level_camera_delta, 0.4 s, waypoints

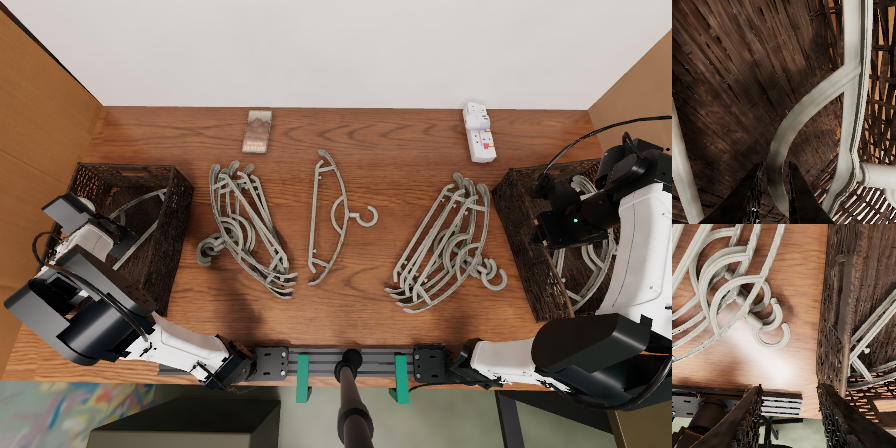R 415 579 183, 0 100 -1, 99 0 14, 31. L -577 727 248, -49 82 30, -70 -57 42, 16. Camera 791, -1 93 36, 100 1 0

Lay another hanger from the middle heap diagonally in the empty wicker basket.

R500501499500500499501 L504493498500499499516
